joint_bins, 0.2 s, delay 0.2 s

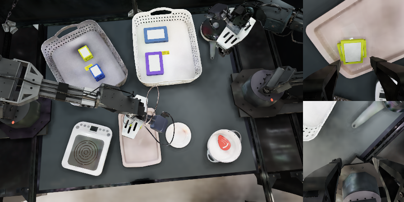R joints -44 -29 44 -1 74 8, 140 -331 142, -1 0 -100, 63 -78 0, 52. L joints -11 27 1 2 66 13, -74 39 38, 0 4 -100, -92 39 1, 52. Camera -232 -28 833, 28 -1 -96, -8 -100 -1

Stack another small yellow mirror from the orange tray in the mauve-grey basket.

128 128 128 128 128 128 249 128 128 128 128 128 128 251
